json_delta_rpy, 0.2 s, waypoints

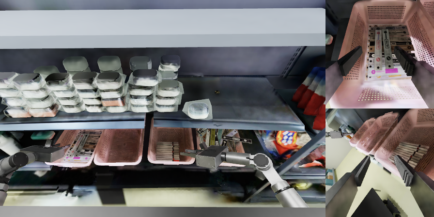R 520 -102 205, 39 78 -49, 61 -62 -50, 41. L 605 559 124, 73 -8 -67, -10 -99 0, 54. Base. Camera 141 0 871, 71 1 -70, 1 -100 0

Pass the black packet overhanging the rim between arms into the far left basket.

{"right": {"position": {"x": 47.6, "y": -78.7, "z": -5.6}, "rotation": {"roll": 10.6, "pitch": 13.7, "yaw": -19.1}, "grip": 0.46}, "left": {"position": {"x": 0.2, "y": 0.0, "z": 0.2}, "rotation": {"roll": 0.0, "pitch": -0.1, "yaw": 0.0}, "grip": 0.58}, "base": {"forward": -0.1, "left": 0.0, "turn_left": 0.0}}
